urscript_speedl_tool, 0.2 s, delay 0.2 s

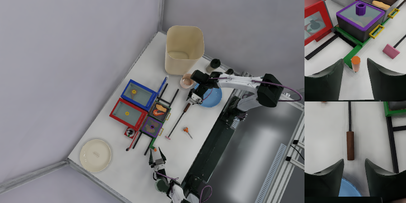R 255 931 169, -46 63 -63, -82 -3 57, 43. L 17 922 -138, -24 16 96, 97 -1 25, 48. Camera 986, 0 98 18, 100 0 0

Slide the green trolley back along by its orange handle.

speedl(in_tool([-0.001, 0.000, 0.002, -0.01, 0.00, 0.01]), a=5) # right
rq_move(125) # right
speedl(in_tool([0.000, 0.000, 0.000, 0.00, 0.00, 0.00]), a=5) # left
rq_move(112) # left
